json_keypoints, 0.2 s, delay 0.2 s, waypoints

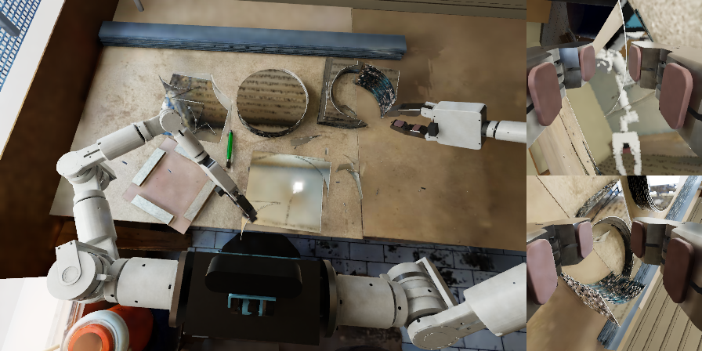R 623 -458 198, 44 63 -64, 40 50 77, 51. L 255 54 35, -48 -57 -67, 46 49 -74, 50. Camera 68 -9 1088, 31 2 -95, 8 -100 1
{"right": {"points": [570.2, -533.7, 275.0, 609.3, -476.1, 171.1, 637.3, -440.4, 225.5]}, "left": {"points": [312.0, 122.2, 114.9, 270.9, 70.7, 8.7, 238.6, 36.7, 60.8]}}

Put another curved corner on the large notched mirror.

{"right": {"points": [569.9, -533.7, 274.8, 609.6, -475.8, 171.3, 637.1, -440.4, 225.4]}, "left": {"points": [291.6, 136.3, 115.6, 251.4, 86.3, 8.4, 219.0, 51.6, 59.4]}}
